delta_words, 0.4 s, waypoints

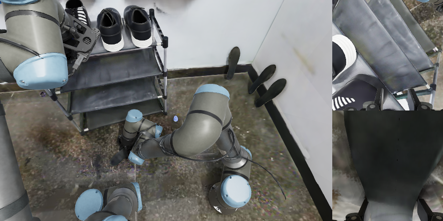R -264 997 379, -30 91 -30, 69 -1 -72, 67. L -289 347 471, -19 83 52, -41 41 -81, 35. Camera 1007, -1 82 57, 100 1 0

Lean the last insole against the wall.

R up 37 tipaway 0 close 41 L right 0 close 1
